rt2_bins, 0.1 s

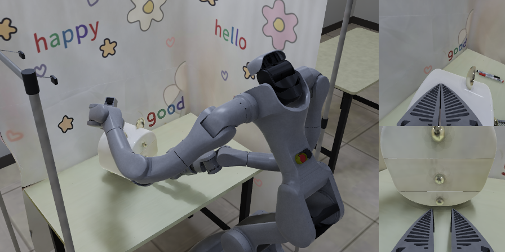R 461 174 48, 80 28 -53, 34 -94 1, 41. L 621 242 251, 52 -55 -66, -73 -69 0, 0. Camera -794 1015 1332, 63 -53 -56, -64 -77 0

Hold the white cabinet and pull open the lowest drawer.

0 127 129 127 129 129 128 167 128 128 128 128 128 128 255
